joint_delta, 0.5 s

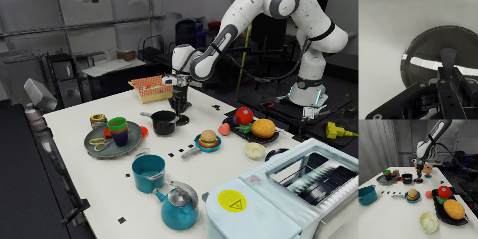R joints -21 45 -7 -97 17 146 -54, 615 -311 27, 10 3 -99, -24 97 0, 12. Camera 1254 546 622, -52 -69 -50, -80 60 -1

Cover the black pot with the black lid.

R507407478450490455497488
